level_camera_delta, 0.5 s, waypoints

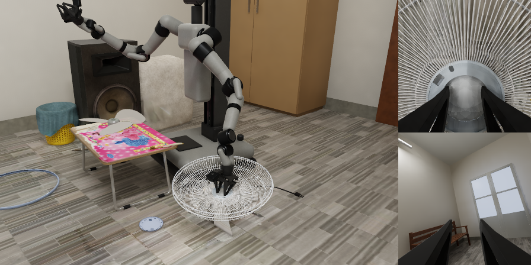R -699 4 1893, -40 -60 -69, -91 20 36, 36. L 101 785 1371, -18 98 -11, -71 -5 70, 41. Base. Camera 968, 0 34 94, 100 0 0

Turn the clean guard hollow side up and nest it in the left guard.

R500500500500500500500 L498498496500500500498 B500500500
